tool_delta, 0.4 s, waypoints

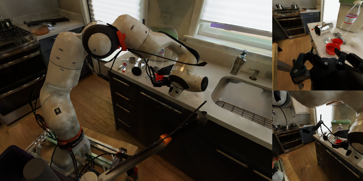R 142 578 782, -50 48 72, 83 3 55, 84. Camera 651, 0 65 76, 100 0 0

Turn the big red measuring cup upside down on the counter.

R472549490484526503501
